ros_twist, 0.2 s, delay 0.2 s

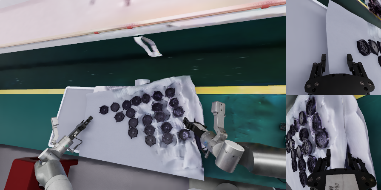R 326 146 114, 53 59 -61, -2 -71 -71, 34. L 307 681 106, 85 -31 -42, -2 -81 58, 45. Camera 157 -7 945, 30 40 -87, 14 -91 -38

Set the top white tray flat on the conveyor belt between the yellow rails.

right_twist: {linear: {x: 0.000, y: 0.004, z: 0.001}, angular: {x: -0.04, y: -0.01, z: 0.00}}
right_gripper: {position: 0.000}
left_twist: {linear: {x: -0.002, y: -0.001, z: 0.002}, angular: {x: 0.01, y: 0.00, z: 0.00}}
left_gripper: {position: 0.000}
